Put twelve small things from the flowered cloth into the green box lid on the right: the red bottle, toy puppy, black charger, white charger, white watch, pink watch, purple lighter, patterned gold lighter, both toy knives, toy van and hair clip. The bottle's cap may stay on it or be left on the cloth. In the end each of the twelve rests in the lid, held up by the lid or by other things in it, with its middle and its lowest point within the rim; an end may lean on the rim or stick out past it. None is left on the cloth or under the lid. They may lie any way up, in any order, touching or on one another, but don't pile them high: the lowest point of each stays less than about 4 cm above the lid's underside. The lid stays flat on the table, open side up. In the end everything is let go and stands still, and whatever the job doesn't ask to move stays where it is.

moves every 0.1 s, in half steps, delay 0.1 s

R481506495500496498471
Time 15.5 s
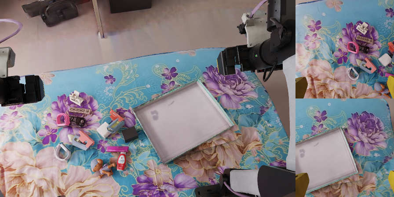C559 R563626349495587549599498514094 L416626328494588546599499516095

R461510491503490496471
R420524471499480492485
R392530456500476488500
R372538443499474486500
R371544438495478485500
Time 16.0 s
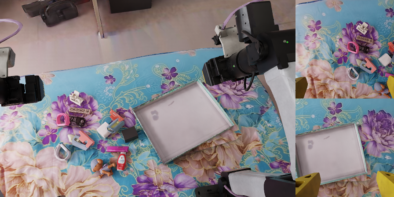C559 R547632344490589545595495532066 L416626328494588546599499516095

R372550441493480482500
R374552443493484482500
R373558447489484482500
R373560447489484484500
R369560446489484484500
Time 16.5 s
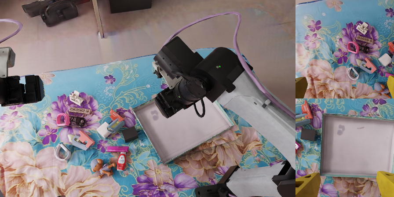C559 R517643329489593535582489557066 L416626328494588546599499516095

R365552446488480486500
R359548446490478490500
R357546446487478492500
R358556442485476493500
R356562440481474495500
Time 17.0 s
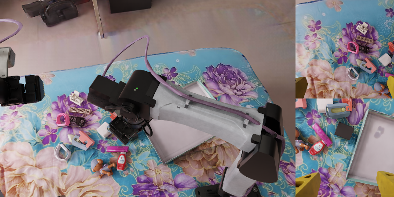C559 R488656317494597524567487573066 L416626328494588546599499516095

R365578437479472494500
R369586438477470492500
R400592446475470490500
R425596454475470490500
R474580465480476486500
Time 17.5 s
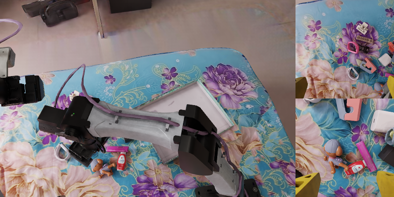C559 R461674306495599510552494585066 L416626328494588546599499516095

R499560473482482487500
R505530481490488490500
R509518485491490492500
R512514490495494491500
R512514490495494491500
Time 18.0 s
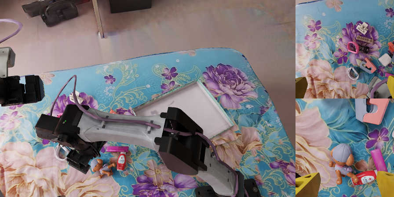C559 R458682304498600503545498589066 L416626328494588546599499516095

R512516492495496491500
R512514492495496491500
R512514492495498491500
R511508494497498493500
R509500495
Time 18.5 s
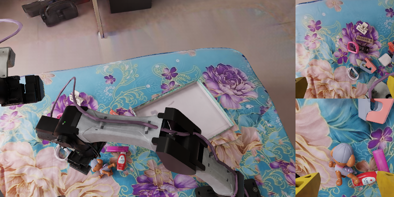C559 R459684303500600501543499590066 L416626328494588546599499516095

R505498497
R505498497
hold
hold
hold
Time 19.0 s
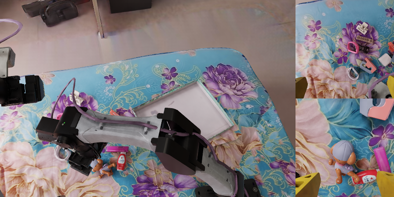C559 R460684302502600501543498590066 L416626328494588546599499516095

hold
R500496502
R498496502
R498496502
R492512497501502504500
R486530489503500509500
R486550489503500509500
R483554493502502511500
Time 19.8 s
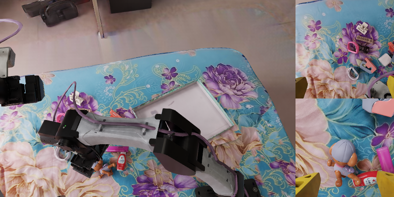C559 R461689301504600500542498591066 L416626328494588546599499516095

R480544500502504511500
R479538504502504511500
R483532505503504509500
R491534503501504504500
R493526503
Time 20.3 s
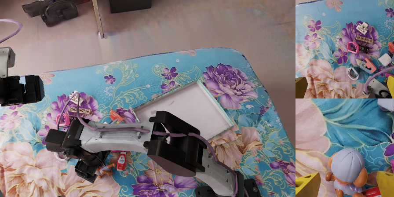C559 R461697300503600501541498591066 L416626328494588546599499516095

R491518503
R489512504
R491512503
R493512503
R495512503
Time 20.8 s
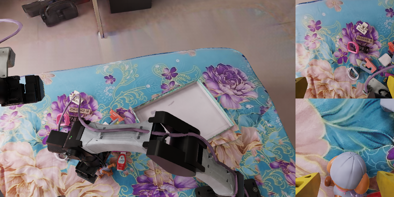C559 R461698300501600501542499591066 L416626328494588546599499516095

R498510502
R500508502
hold
hold
hold
